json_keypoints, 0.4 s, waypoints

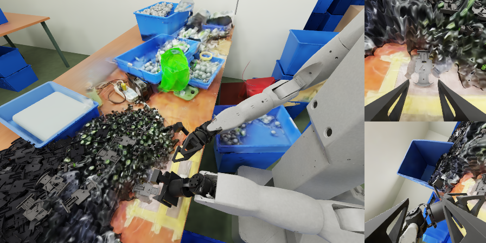R 557 150 171, 43 87 24, 42 4 -91, 72. L 624 235 31, 76 -1 -64, -1 -100 0, 63. Camera 480 431 676, 15 -65 -74, -97 -22 0
{"right": {"points": [505.4, 45.0, 142.2, 537.4, 147.5, 212.8, 576.2, 151.5, 129.8]}, "left": {"points": [532.1, 236.2, 108.7, 623.5, 193.8, 31.5, 624.2, 276.4, 31.2]}}

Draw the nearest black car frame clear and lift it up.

{"right": {"points": [505.4, 45.1, 142.1, 537.2, 147.5, 213.0, 576.3, 151.6, 129.4]}, "left": {"points": [532.5, 235.9, 91.6, 623.8, 193.4, 14.1, 624.3, 277.4, 14.2]}}
